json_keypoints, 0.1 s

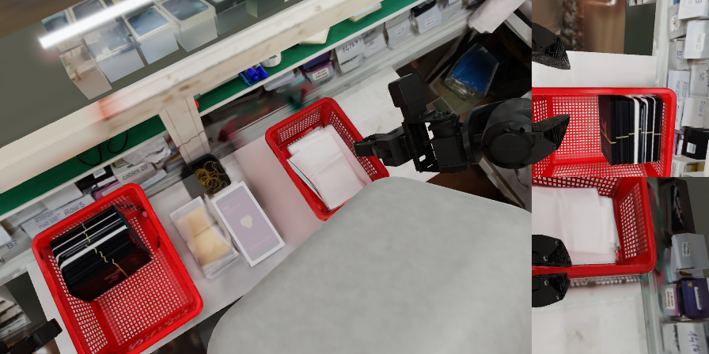R 344 -295 79, 48 18 -86, 8 -98 -17, 4. L 265 413 176, 27 -14 -95, 8 -98 16, 58. Camera 149 38 889, 26 -13 -96, -45 -89 0
{"right": {"points": [285.9, -317.4, 181.4, 343.0, -283.6, 80.7, 344.9, -307.3, 76.6]}, "left": {"points": [233.6, 429.4, 290.6, 268.7, 374.6, 182.5, 262.2, 451.3, 169.7]}}

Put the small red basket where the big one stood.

{"right": {"points": [284.3, -308.3, 175.1, 341.0, -275.9, 74.0, 342.6, -295.5, 70.5]}, "left": {"points": [233.6, 429.5, 290.5, 268.8, 374.1, 182.5, 262.1, 451.9, 169.5]}}
